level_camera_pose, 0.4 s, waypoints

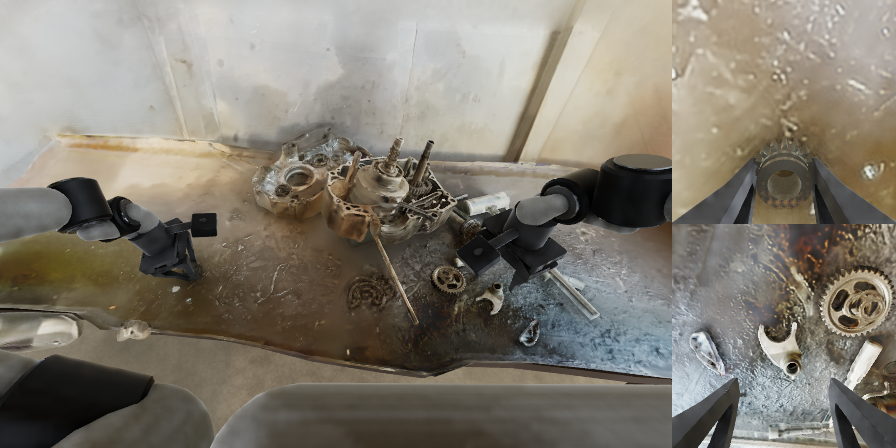R 274 450 328, -1 100 -1, -44 0 90, 56. L -287 531 393, 28 96 6, 24 -1 -97, 34. Base. Camera 550, 0 72 70, 100 0 0
R569612332499600499456500590056 L428633348528596506524499403034 B500500500

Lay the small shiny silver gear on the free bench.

R570620330499600498456501590058 L428633348528596506523499403000
